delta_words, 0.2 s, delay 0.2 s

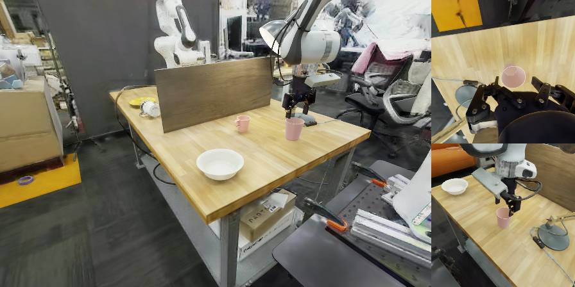R 332 329 822, 1 100 -1, -90 0 -43, 88. Camera 436, -1 48 88, 100 2 0

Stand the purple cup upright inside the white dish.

R left 2 down 42 away 10 tipaway 0 close 1
